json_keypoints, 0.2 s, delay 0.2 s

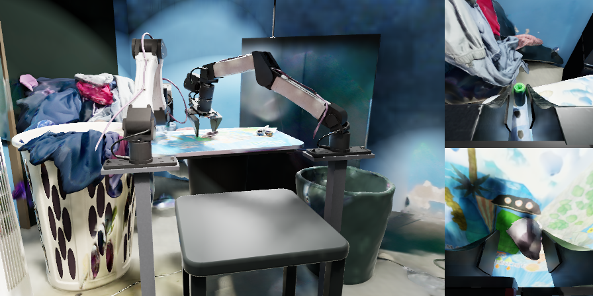R 397 63 21, 30 10 -95, 30 -95 0, 73. L 512 210 79, 98 -18 3, -18 -98 0, 20. Camera -937 274 286, 95 -20 -24, -21 -98 0
{"right": {"points": [360.9, 51.5, 134.6, 383.2, 107.3, 20.8, 411.4, 18.8, 20.8]}, "left": {"points": [393.7, 232.4, 75.1, 507.9, 190.6, 79.1, 515.3, 230.3, 79.3]}}

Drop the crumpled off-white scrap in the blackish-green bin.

{"right": {"points": [360.6, 52.7, 112.6, 379.0, 105.3, -3.4, 407.3, 16.4, -1.7]}, "left": {"points": [393.7, 232.4, 75.1, 509.7, 200.6, 79.1, 513.4, 220.3, 79.2]}}
